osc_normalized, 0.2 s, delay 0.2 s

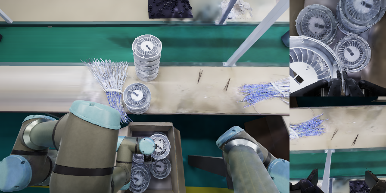R 368 -526 513, 45 1 -89, 4 100 3, 88. L 99 -3 -117, 0 1 -100, -9 100 1, 5. Camera 77 -3 867, 36 2 -93, 1 -100 -1

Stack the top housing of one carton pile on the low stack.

[0.000, 0.000, 0.000, 0.000, 0.000, 0.000, -1.00, -0.012, 0.020, 0.285, 0.006, -0.002, 0.129, 1.00]
